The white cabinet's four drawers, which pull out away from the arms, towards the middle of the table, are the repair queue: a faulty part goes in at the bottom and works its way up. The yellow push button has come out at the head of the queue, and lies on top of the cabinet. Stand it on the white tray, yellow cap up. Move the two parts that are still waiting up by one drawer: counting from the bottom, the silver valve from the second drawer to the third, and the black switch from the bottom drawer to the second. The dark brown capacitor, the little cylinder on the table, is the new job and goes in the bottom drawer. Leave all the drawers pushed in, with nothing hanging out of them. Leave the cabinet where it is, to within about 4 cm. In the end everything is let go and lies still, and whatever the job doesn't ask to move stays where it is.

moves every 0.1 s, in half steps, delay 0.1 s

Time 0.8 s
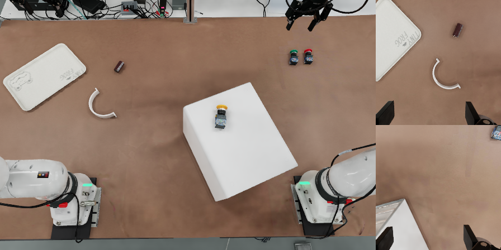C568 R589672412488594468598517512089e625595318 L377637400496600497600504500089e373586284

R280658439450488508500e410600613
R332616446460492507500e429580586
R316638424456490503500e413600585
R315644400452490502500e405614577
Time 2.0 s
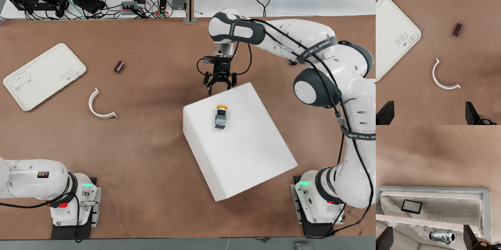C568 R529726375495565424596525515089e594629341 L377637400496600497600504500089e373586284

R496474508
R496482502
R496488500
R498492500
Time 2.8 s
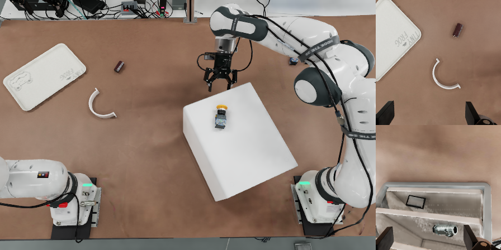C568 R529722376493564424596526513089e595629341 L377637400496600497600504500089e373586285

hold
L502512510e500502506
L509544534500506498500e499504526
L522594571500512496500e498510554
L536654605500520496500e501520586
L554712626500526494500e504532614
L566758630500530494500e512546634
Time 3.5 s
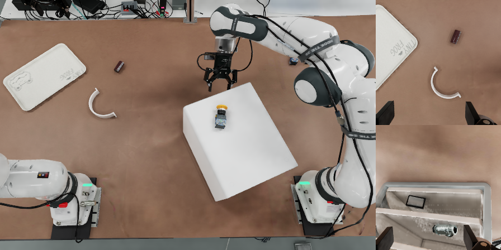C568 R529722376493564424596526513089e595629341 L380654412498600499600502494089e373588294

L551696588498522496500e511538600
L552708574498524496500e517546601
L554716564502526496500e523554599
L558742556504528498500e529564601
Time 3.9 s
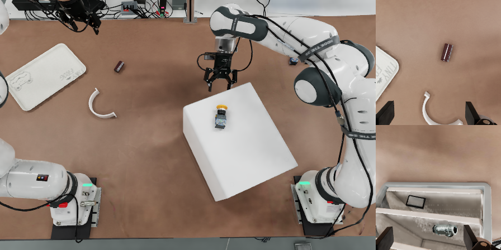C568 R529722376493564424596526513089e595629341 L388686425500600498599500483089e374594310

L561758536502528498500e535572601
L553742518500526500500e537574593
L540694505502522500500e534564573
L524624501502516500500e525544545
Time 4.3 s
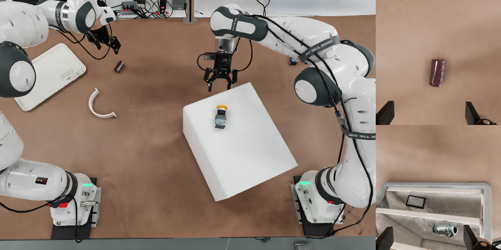C568 R529722376493564424596526513089e595629341 L396724431500600499595500470089e378604324

L512554500502510500500e515518517
L502506500502506500500
L500482500
L500480500
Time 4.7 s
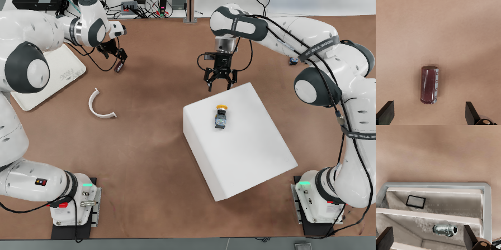C568 R529722376493564424596526513089e595629341 L398738431499600499594500466089e381610330

L502482498
L502484498
L504488496
L502492494
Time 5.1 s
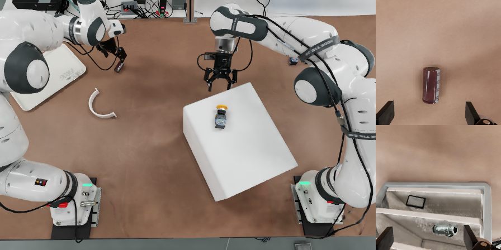C568 R529722376493564424596526513089e595629341 L398736432499600500594501465089e381610330

L502498492
L498500492
L498502492
L498502494
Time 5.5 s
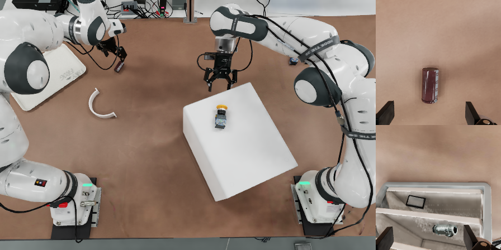C568 R529722376493564424596526513089e595629341 L399736432500600500594500465089e381609329

L498500496
hold
hold
hold
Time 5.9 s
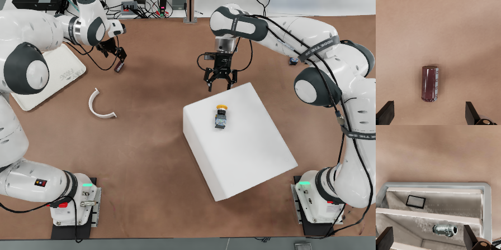C568 R529722376493564424596526513089e595629341 L398736431500600500594500465089e381609329

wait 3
R497526484490500494460 L500516502500500500476
R493550468482498489460 L498530502500502500476
R489574456474498487460 L498544506500502500476
R482586453472496487460 L498552510500502498492
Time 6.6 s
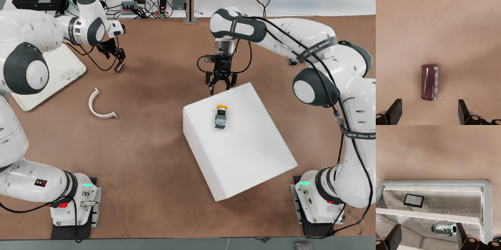C568 R529725373495561421596524512065e594632342 L398737430499600499593500464069e381609329

R481570467478498491460 L499548516
R487552474486498494460 L499552520
R497534476492498496462 L499554524504502498500
R503520476494500496477 L499554526
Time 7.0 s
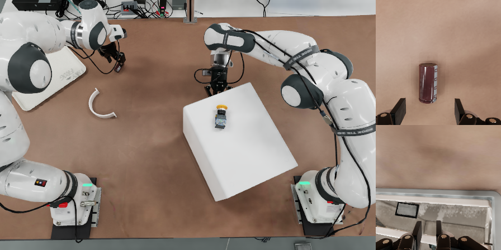C568 R529737367499551414597520511015e591642345 L398742429500600498593500464065e382611331

R505512474496500498492 L499554526
R507512472 L499548526504502498500
R507510470 L501542526
R505510472 L501536528
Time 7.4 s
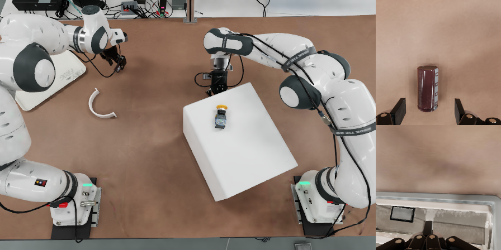C568 R530740364500549413598519510000e590644345 L397748429500600498593500462065e382614333

R505506472 L503532528
R505502474 L503530528502502498500
R507500472 L503530530
R507496474 L503528532
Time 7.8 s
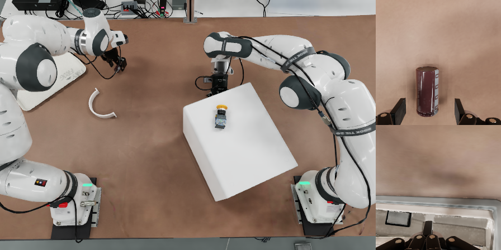C568 R531742362500548412598518510000e590644345 L397751429500600498592500462065e382615334

R505494480 L503524530
R503492484 L503522530
R502490488 L505518528
R500492490 L505516528
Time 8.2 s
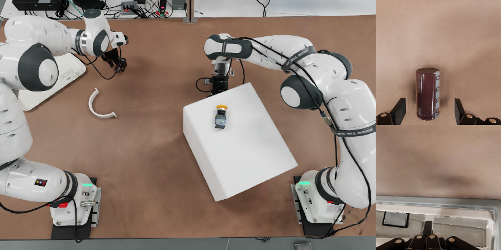C568 R531743360500548412598518510000e590641344 L397752429500600498592499462065e382616335

R500492490 L505516528
R500492490 L505516528
R502494490 L505516524
R502498492 L505512518
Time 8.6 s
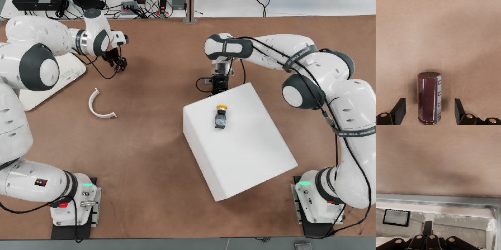C568 R531742360499549413598519510000e590640344 L397753431500600499592500462065e382617336

R502502496 L504508510
L502500504
R500504502 L500496500
R500502504 L500494496
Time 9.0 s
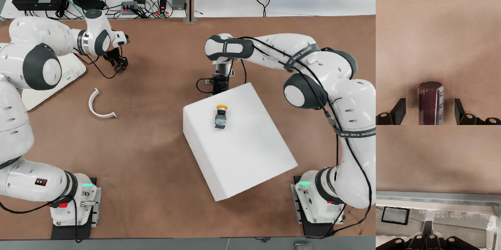C568 R532741358499550413598520510000e591638343 L398755433501600499592499462065e382619338

R498502504 L500494494
R498502504 L500494494
R498502504 L498494494
R498502504 L498496494
R498502504 L498496494
R498502504 L498496494
R498502504 L498496494
R498502504 L498496494
R498502504 L498498494
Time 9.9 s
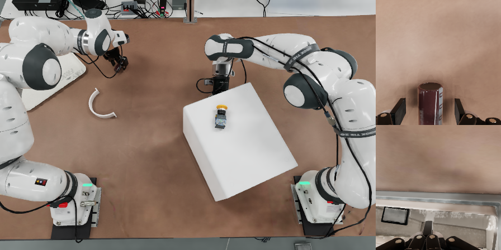C568 R532741358499550413598520510000e591638343 L398754434501600500592499462065e382619338

R500502504 L498498492
L498500492
L498500492
L498500494
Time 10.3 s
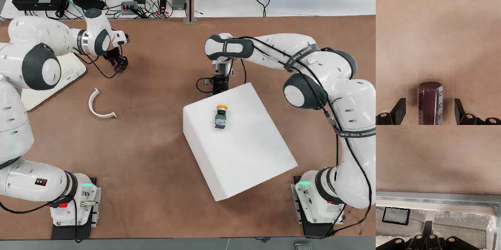C568 R531741359499550413597520510000e591638343 L398754433501600499592499462065e382619338

hold
hold
hold
R500496498
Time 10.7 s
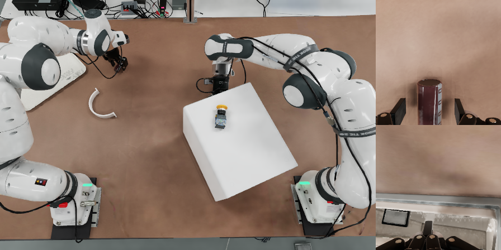C568 R531742359499550413598520510000e591639343 L398754433501600499592499462065e381619337

R500496498
hold
hold
hold
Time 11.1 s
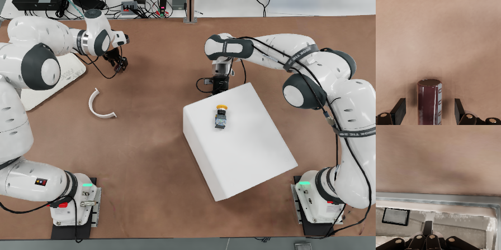C568 R531742359499549413597520510000e591639343 L398754433501600499592499462065e381619337

hold
R504502494
R506502488
R509504484
R511506478498500498500
R513506476
R513506474
R513508476
R513510476
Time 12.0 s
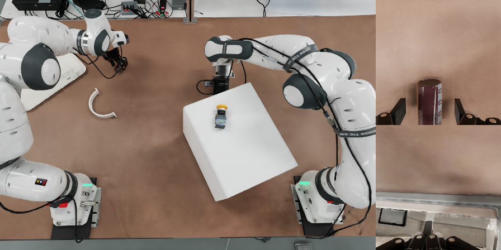C568 R532743356500547412598519510000e590639343 L398754433501600499592499462065e381619337

R511510480504500502500
R511512480506500502500
R511512480508500504500
R511510480508500504500
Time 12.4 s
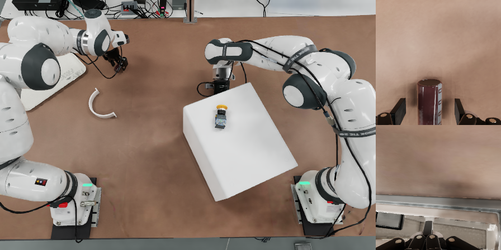C568 R533745355500547412598519510000e590639343 L398754433501600499592499462065e381619337

R511510482508500502500
R511508484508498502500
R510508486506498502500
R508510486508498502500
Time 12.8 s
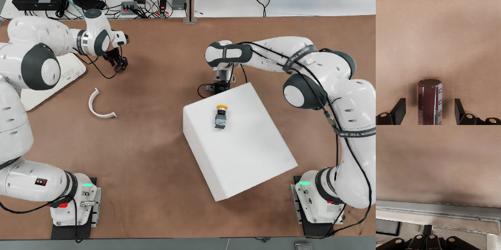C568 R533747354499548412598519510000e590638343 L398754433501600499592499461065e381619337

R508516488508500502500
R508518490508500502500
R500500500500500500500
R500500500
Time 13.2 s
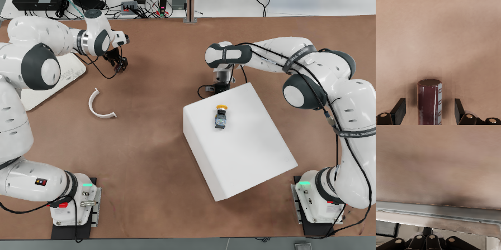C568 R534747353500547412598519510000e590638343 L398754433501600499592499461065e382619337

hold
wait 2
R498502512514500506500 L500500502500500500460
R495506522530500513500 L500500502500500500460
R489506538539500517500 L500500502500500500460
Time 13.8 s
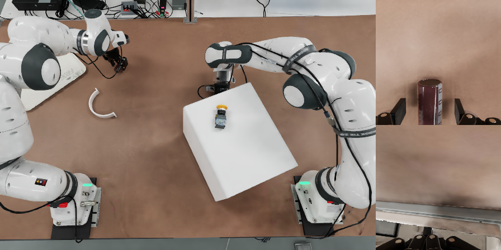C568 R533747354499548413597520510000e590637343 L398754433501600499592499461057e382619337

R487506544545500518500 L500500502500500500460
R489506544547500518500 L500500502500500500466
R493508542545498518500 L500500502500500500469
R495508544542498513500 L510472496500496500469
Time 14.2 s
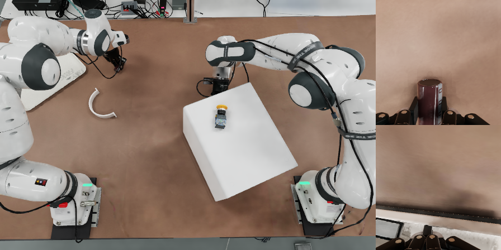C568 R528748362492565424595528514000e591630339 L398754433501600499592499461031e382618337

R497508544536498511500 L522444493500490500469
R494508548532498509500 L532418489500486500490
R501508534524496507500 L526426489502490500490
R501508538522496507500 L529420483502488500490
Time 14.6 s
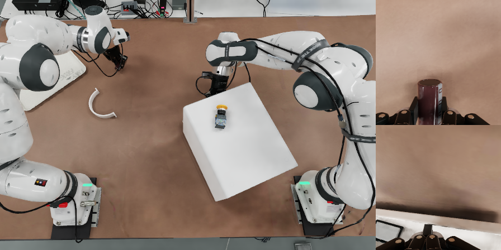C568 R525748367488573432594531517000e592626337 L400748433500600499594499465031e382616335

R499508542524496507500 L527420477500486500490
R492508552526498507500 L531416469500484500490
R497508544524498505500 L523436473500488500490
R494510548524496505500 L535440467500488500490
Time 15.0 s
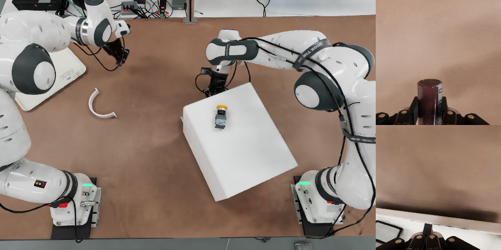C568 R523748372485577438592533519000e592625337 L405737432500600500596500471031e384611330

R492510552526496507500 L545446461500486500490
R490510560528496507500 L557444458500482500490
R488510564528496507500 L570450452500482500490
R486510564528496507500 L578456449500482500490
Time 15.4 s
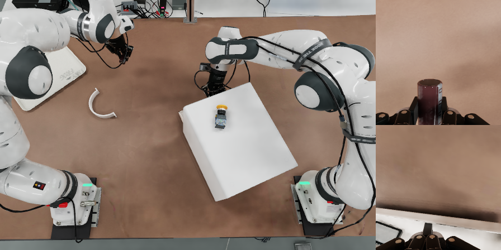C568 R520748379482581445591535522000e592625336 L414728428500600500598500480031e386607325

R486512566530496507500 L580466447500482500490
R492510550524496505500 L553478460500488500490
R492512552524496505500 L553488460500488500490
R490512554524496505500 L555494460500488498490
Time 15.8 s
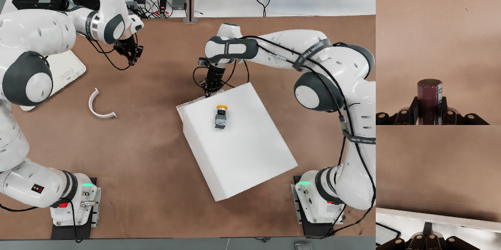C568 R517748385479585452590537524000e591625336 L425724423499600500599500487031e390604322

R486512562526496507500 L568496456500486498490
R492512550522496505500 L553496462500490498490
R492512548518496503500 L561496460500490498490
R490510546514496500500 L567496458500488498490
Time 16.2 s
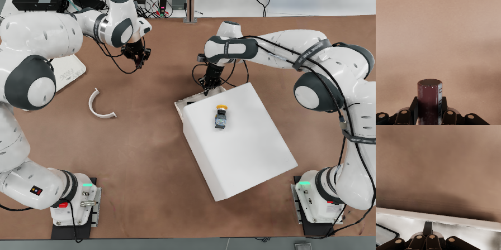C568 R515748391476588458589538527000e591625336 L434724419499600499600501493031e392604320

R488510552514496500500 L578496455502486498490
R491510544512496500500 L559496464502490498490
R493510540510496500500 L563498462502490498490
R495510534508496498500 L565500462500488498490
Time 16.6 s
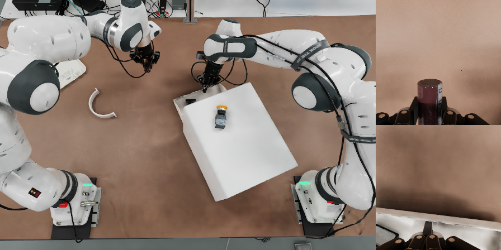C568 R513748395474588461588538528000e591627337 L445724414499600499600501500031e396604319

R497510530508496498500 L575500461500486498490
R499510524506496498500 L559500470500490498490
R501506520506496496500 L565502470500490500490
R503500516506496496500 L571504470500488500490
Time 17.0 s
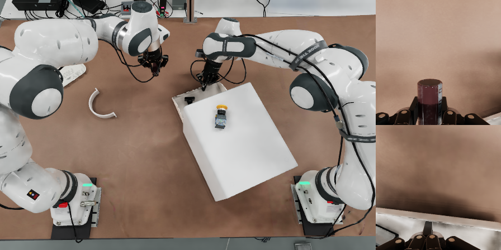C568 R512748397474589462588538528000e590629338 L456724408499600499600501507031e399604317

R503496516506496496500 L583504469500486500490
R504498514506496496500 L569504478500490498490
R508486514506496496500 L573506480500490498490
R514476512506496496500 L577508481500488498490
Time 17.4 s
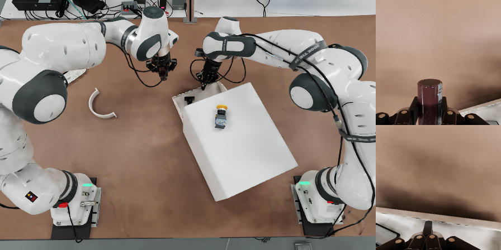C568 R512747398474589462588539529000e590629338 L465724402499600500599501513031e403605315

R518466513506496496500 L587508477500486500490
R518468511504496496500 L571508484500490500490
R533466523504496496500 L577508483500490500490
R547468538504496494500 L581508481500488498490
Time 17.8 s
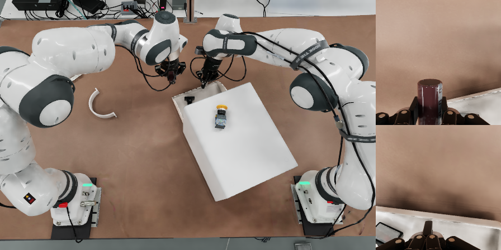C568 R512744400473589462588539529000e591628338 L476725397499600500598501519031e406606315

R558468552504496494500 L589508477500486498490
R551474542504496496500 L571506484498490498490
R550488554502496496500 L575506482498490500490
R550504564502494496500 L581506481498488500490
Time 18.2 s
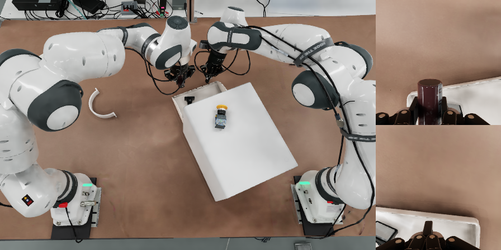C568 R517741405474589463588538528000e593629339 L485725393499600500597501525031e410608314

R551516578500494496500 L591508477500486498490
R538520565502494496500 L575508482500490498490
R542534561502494498500 L579510481500490498490
R546544554504494496500 L581508481498488500490
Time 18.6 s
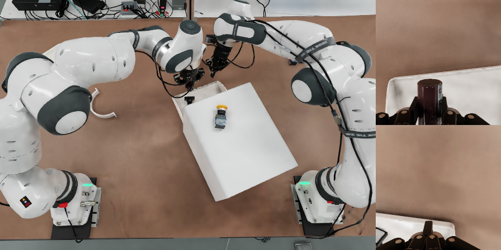C568 R524741414474589461589538527000e595633343 L495726389499600500595500531031e415611314

R552546550504492496500 L587508481498488500490
R545536540504494496500 L575506484498490500490
R535524529504494498500 L570508488500492498490
R527512521504494498500 L560508492500492498490
